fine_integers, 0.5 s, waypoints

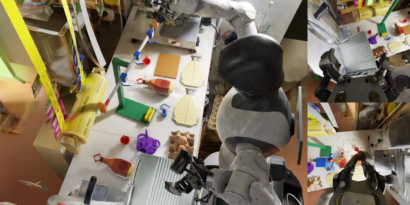R 519 -384 377, 67 -17 -72, -9 -98 15, 12. L 254 348 399, 78 -22 -58, -26 -97 2, 121. Camera 239 700 1335, 14 -53 -84, -97 -26 1
51891,-38415,37740,27659,-418,10761,1211,25377,34837,39888,26594,-3317,13586,12060

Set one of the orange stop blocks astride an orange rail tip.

51190,-32661,42764,27021,-734,11071,0,25377,34837,39889,26593,-3317,13586,12060
